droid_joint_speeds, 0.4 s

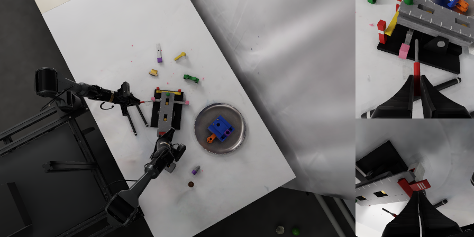R joints 24 101 -64 27 47 69, 309 -83 111, 12 40 -91, -86 -42 -29, 0. L joints -22 91 -16 17 -32 -26, 283 141 67, 65 -42 -63, -37 -90 22, 9. Camera 310 -223 1442, 8 14 -99, 88 -48 0

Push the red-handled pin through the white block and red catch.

[0.00, 0.00, 0.00, 0.00, 0.00, 0.00, 1.00, -0.64, 0.26, -0.20, 0.20, -0.13, -0.67, 1.00]
